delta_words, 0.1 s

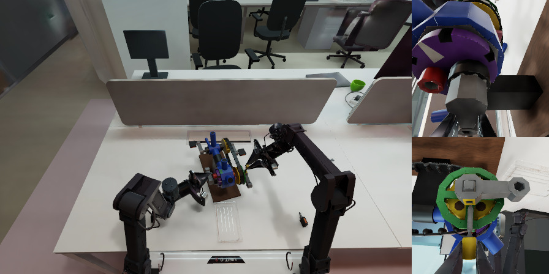R 179 699 471, -73 67 -14, 26 8 -96, 13. L 15 764 467, 84 4 54, -2 100 -5, 17. Camera 890, 0 74 67, 100 0 0

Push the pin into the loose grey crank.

R right 1 down 10 away 2 tipaway 0 close 13 L right 3 up 1 near 2 tipaway 1 cw 1 close 17
